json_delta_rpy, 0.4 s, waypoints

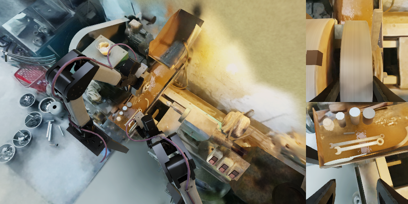R 202 159 -130, 13 63 -77, 98 -21 -1, 45. L 376 302 -11, 51 0 -86, 0 -100 0, 31. Camera 72 -23 819, 28 21 -94, 60 -80 0

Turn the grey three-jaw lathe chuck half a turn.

{"right": {"position": {"x": 11.6, "y": -33.1, "z": 51.0}, "rotation": {"roll": 5.1, "pitch": -1.5, "yaw": -4.0}}, "left": {"position": {"x": -32.8, "y": 0.2, "z": -8.1}, "rotation": {"roll": -0.1, "pitch": -19.2, "yaw": 0.0}, "grip": 0.00}}
